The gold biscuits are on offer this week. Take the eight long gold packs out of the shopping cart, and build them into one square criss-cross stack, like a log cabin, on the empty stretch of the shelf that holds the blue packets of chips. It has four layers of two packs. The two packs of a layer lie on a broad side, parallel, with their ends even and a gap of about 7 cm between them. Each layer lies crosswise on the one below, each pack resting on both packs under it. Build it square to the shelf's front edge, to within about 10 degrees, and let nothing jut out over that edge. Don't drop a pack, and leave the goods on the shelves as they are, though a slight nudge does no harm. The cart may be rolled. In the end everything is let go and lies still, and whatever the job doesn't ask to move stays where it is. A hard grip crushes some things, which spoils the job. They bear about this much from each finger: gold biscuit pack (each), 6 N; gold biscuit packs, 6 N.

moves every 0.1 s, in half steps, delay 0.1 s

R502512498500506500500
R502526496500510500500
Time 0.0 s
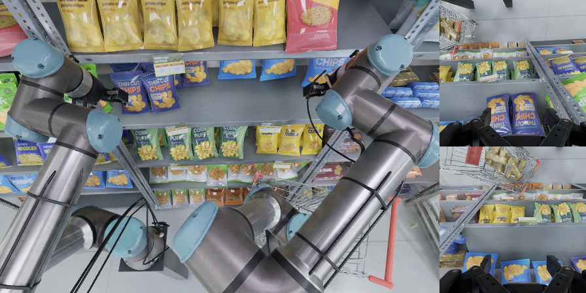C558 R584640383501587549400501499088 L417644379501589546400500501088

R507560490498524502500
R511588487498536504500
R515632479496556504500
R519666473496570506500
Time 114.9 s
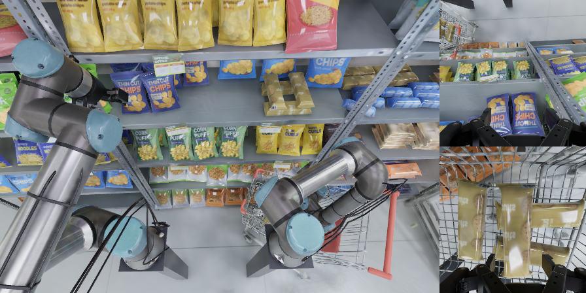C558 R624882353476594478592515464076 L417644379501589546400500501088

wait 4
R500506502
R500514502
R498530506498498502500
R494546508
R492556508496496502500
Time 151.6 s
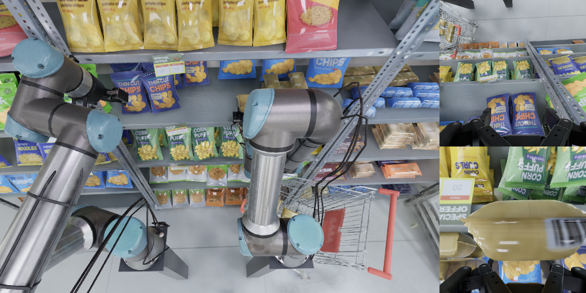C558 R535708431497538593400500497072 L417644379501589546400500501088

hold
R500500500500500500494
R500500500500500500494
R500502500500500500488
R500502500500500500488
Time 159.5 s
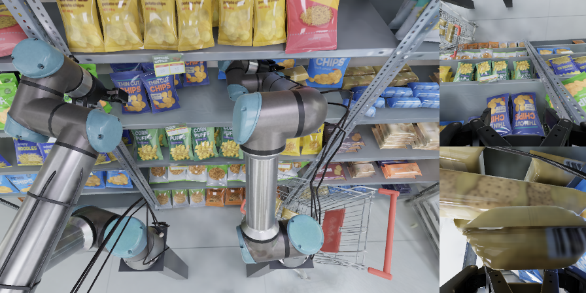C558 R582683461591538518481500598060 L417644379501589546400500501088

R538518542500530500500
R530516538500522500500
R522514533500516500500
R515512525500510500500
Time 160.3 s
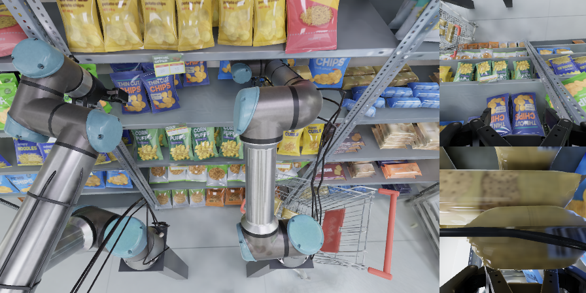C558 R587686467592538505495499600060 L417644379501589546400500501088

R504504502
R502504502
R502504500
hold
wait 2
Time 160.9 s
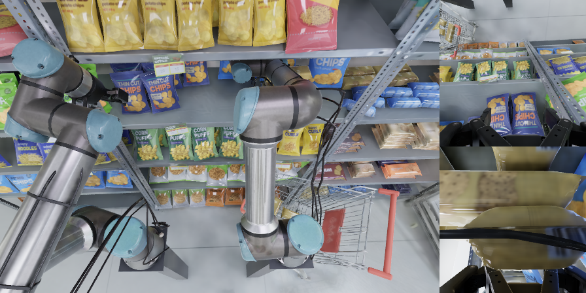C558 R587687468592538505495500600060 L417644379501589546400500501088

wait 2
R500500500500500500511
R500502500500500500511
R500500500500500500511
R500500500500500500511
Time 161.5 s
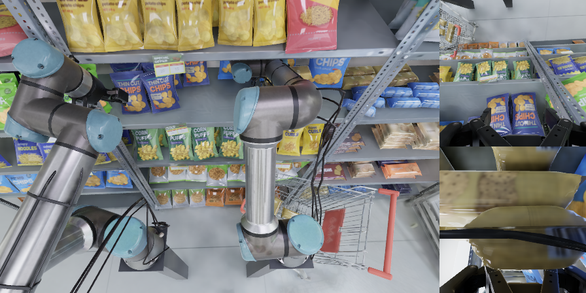C558 R587687468592538505495500600064 L417644379501589546400500501088

R498496500500500496507
R494494500
R488486499501500490500
R480482497501500484500
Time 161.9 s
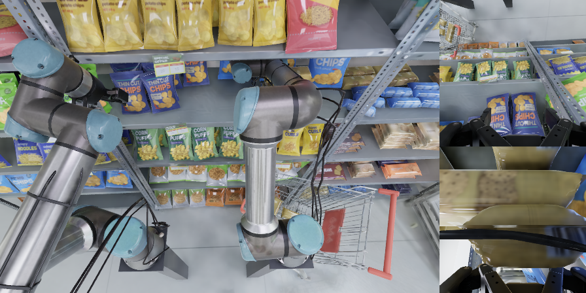C558 R587686467593537505495500600071 L417644379501589546400500501088

R475472485501498480500
R473468475501498478500
R481464445501492482500
R490460417501488488500
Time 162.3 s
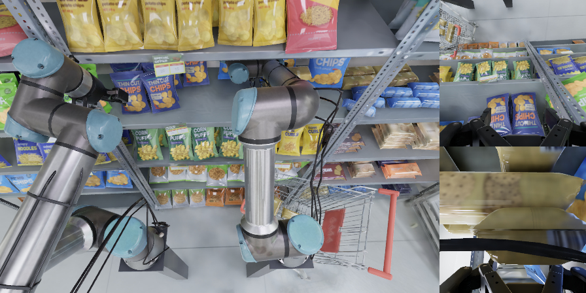C558 R584684465596529505495500600071 L417644379501589546400500501088

R504470380502490500517
R516482351501492512517
R525510321503504524517
R530534303504516536517
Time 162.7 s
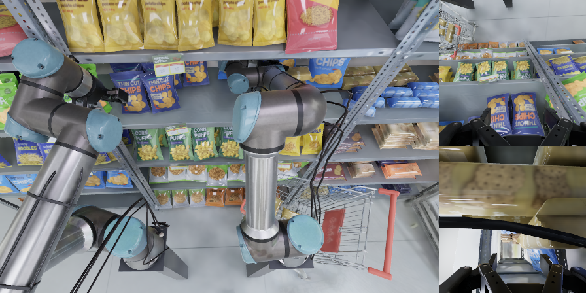C558 R584681453595529509491500600074 L417644379501589546400500501088

R533562289504532544511
R531582281503544552500
R529602283505554554500
R527616285507560556500
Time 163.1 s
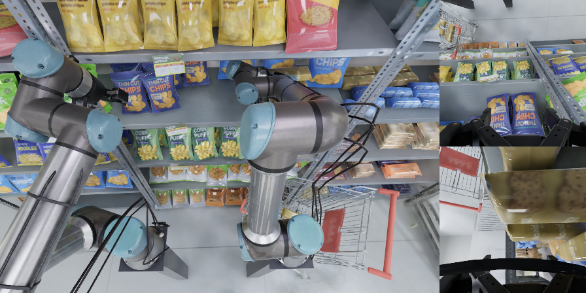C558 R589689426588548497504498600088 L417644379501589546400500501088

R524634301511566553500
R521648315515570551500
R520666335522574547500
R520680351526578545500
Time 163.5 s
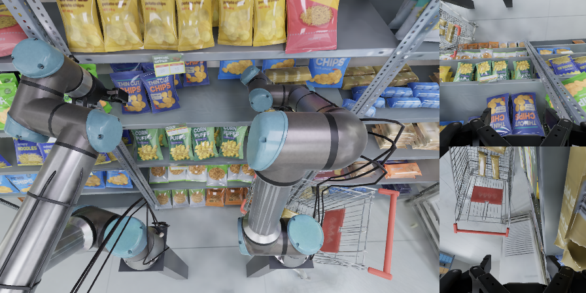C558 R592706402572566478532497595088 L417644379501589546400500501088

R519692365530582544500
R516698375530584542500
R516702383532584540500
R516706387530584538500
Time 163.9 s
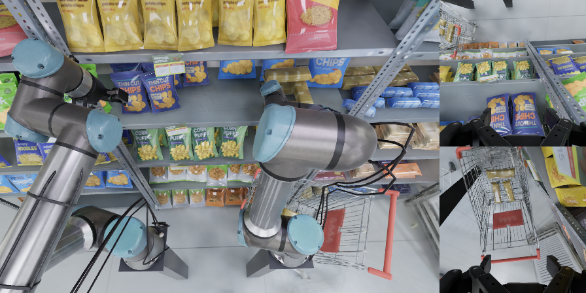C558 R595729386548581466563495578088 L417644379501589546400500501088

R515712399528586533500
R515714409526586531500
R512720427523588525500
R511724440521590519500
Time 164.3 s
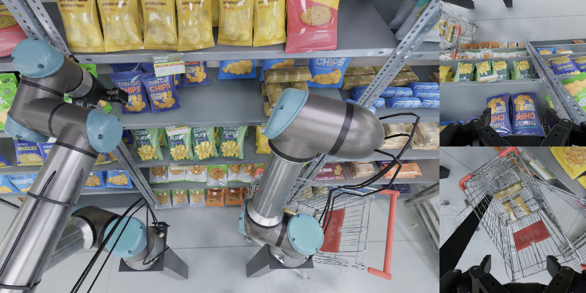C558 R597755374523590463587498550088 L417644379501589546400500501088

R508730454515592515500
R506732466513594511500
R505736472510596508500
R505738476510596508500
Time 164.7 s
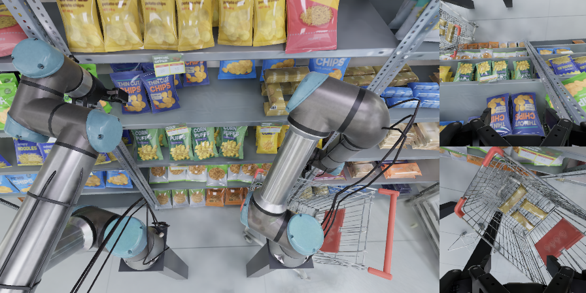C558 R598783369503593464599502514088 L417644379501589546400500501088

R507736480508596508500
R507734480508594506500
R505710482508584506500
R505688484506576506500
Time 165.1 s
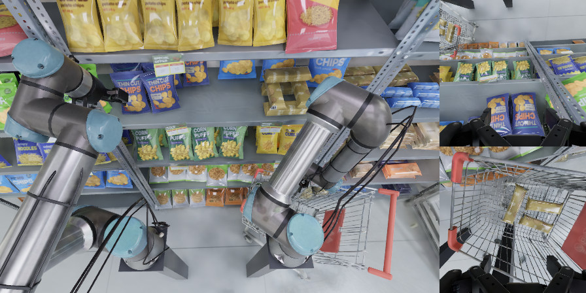C558 R599811366487594469596505474088 L417644379501589546400500501088

R503648488506558504500
R502614492504544504500
R502574496502528502500
R502544498502518500500
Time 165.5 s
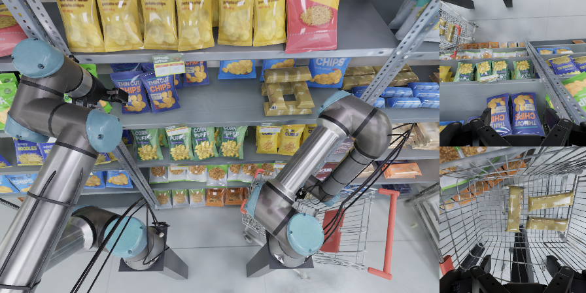C558 R600828365479595475588507452088 L417644379501589546400500501088

R502524500500510500500
R502512500
R500506500
hold
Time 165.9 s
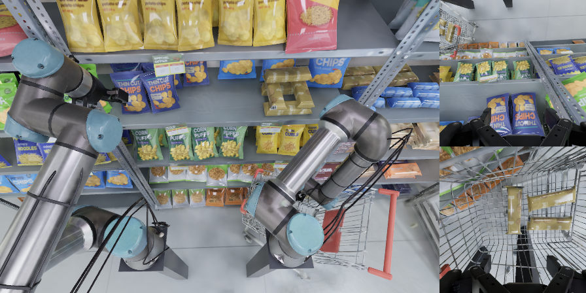C558 R600831365478595476586508449088 L417644379501589546400500501088

hold
hold
hold
hold
R500512502502498500489
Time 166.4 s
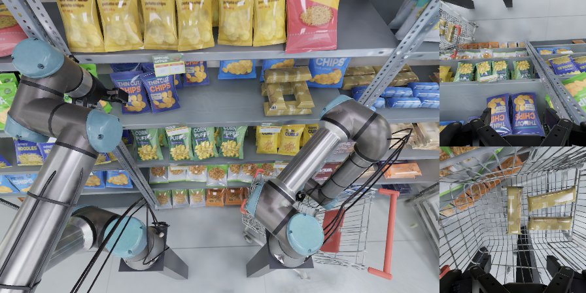C558 R600831365478595476585507449088 L417644379501589546400500501088

R498524502502498502489
R496560502502498504489
R492590502
R488632503504500506494
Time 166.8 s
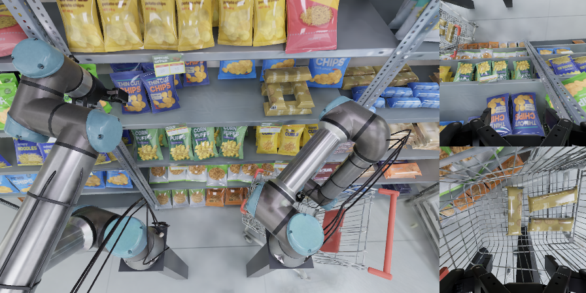C558 R599836365477595477586509449076 L417644379501589546400500501088

R486662503504500508500
R484684505504500508500
R482696503504500508500
R484694503504500508500
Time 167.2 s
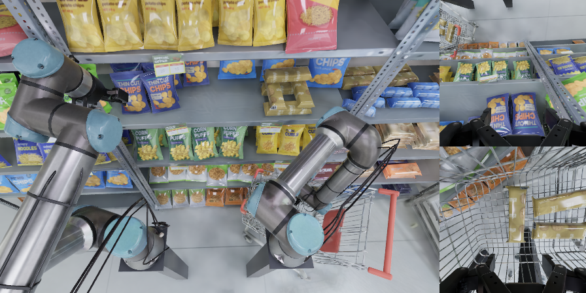C558 R598855366474594478585512449077 L417644379501589546400500501088

R486690501504500506500
R488666501504500506500
R492646500
R494610500
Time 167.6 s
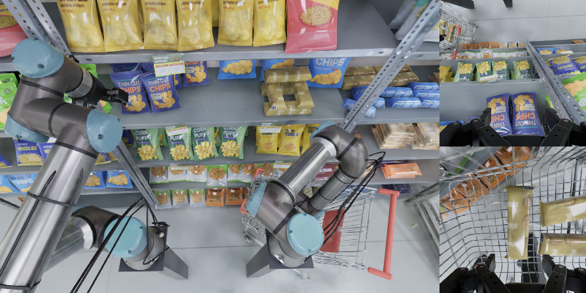C558 R597877366471594480585515449077 L417644379501589546400500501088

R496582500
R498552498
R498530498
R498516498
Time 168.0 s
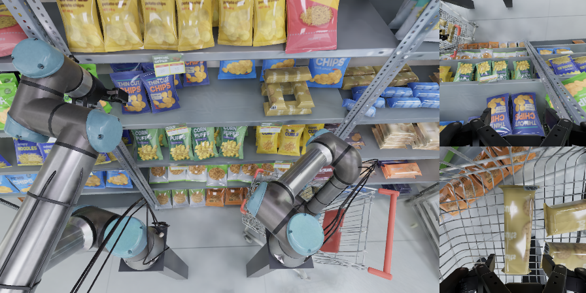C558 R596887366471594480585516449077 L417644379501589546400500501088

R498508500
hold
hold
hold
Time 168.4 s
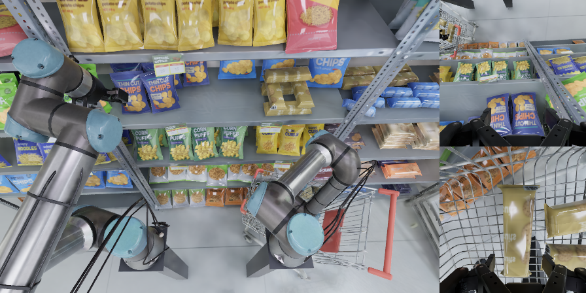C558 R596888366471594480585516449077 L417644379501589546400500501088

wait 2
R500506500
R498514500
R496532502498500500500
R494548504
R494560506
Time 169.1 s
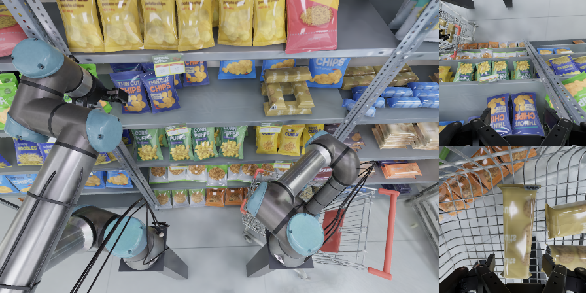C558 R596890366471593480585516449077 L417644379501589546400500501088

R492566506
R494556506
R494546504
R496530502498500502488
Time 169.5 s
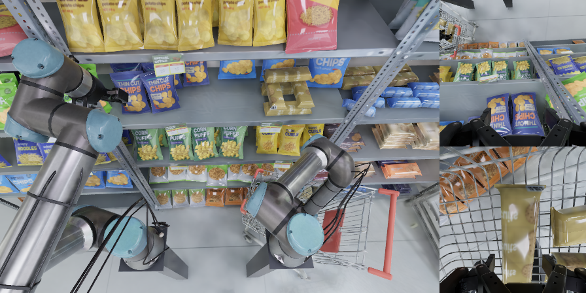C558 R595896367471593479585516449077 L417644379501589546400500501088

R498516502498500502488
R500508500498500500482
R500504500500502500482
R500502500500502500487
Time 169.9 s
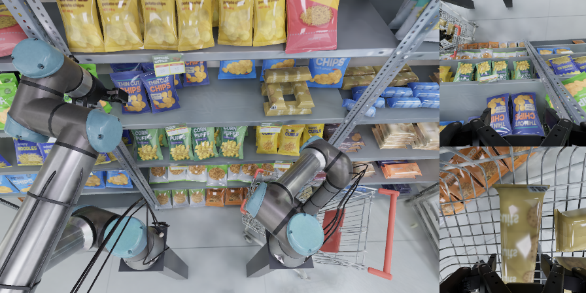C558 R594899367470593479585516449065 L417644379501589546400500501088

R500502500500502500494
hold
hold
hold
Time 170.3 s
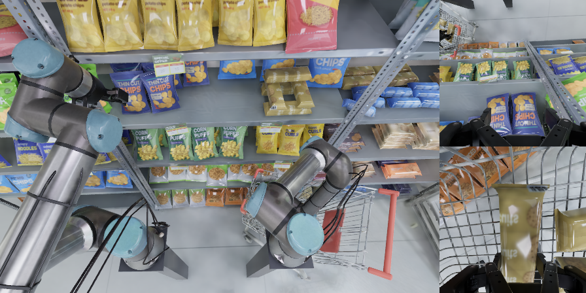C558 R594900367470593479584516449059 L417644379501589546400500501088

hold
R500504500
R500506500
R500506500
R500506500
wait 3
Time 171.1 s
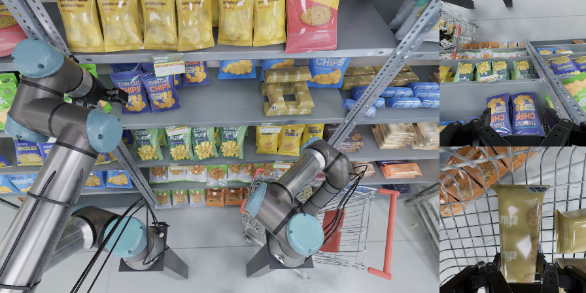C558 R594900367470593479584516449059 L417644379501589546400500501088

hold
R498502500
R498506500
R498506500
R498504500
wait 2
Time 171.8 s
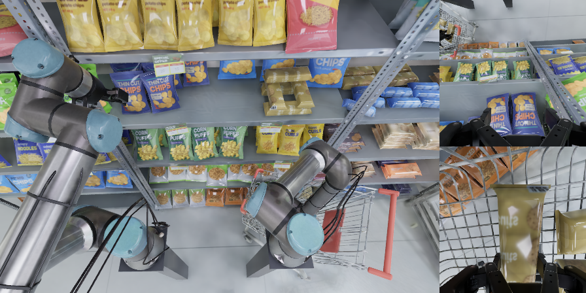C558 R594901367470593479584516449059 L417644379501589546400500501088

hold
R498504500
R498508500
R498506500
R500506500
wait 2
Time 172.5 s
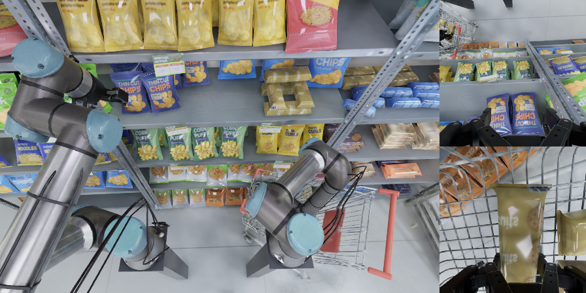C558 R594902367470593479584516449059 L417644379501589546400500501088

hold
R500502500
R498506500
R498506500
R498504500
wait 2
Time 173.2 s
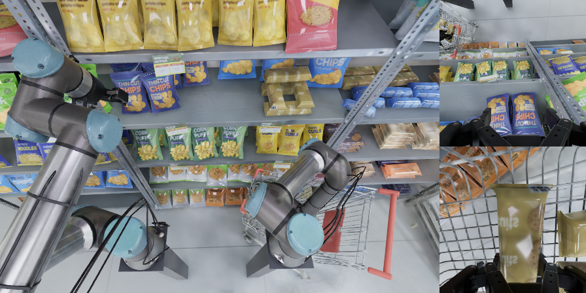C558 R594903367470593479584516449059 L417644379501589546400500501088

hold
R500494500
R500490500
R500488500
R502486500
R504488504
R504490504
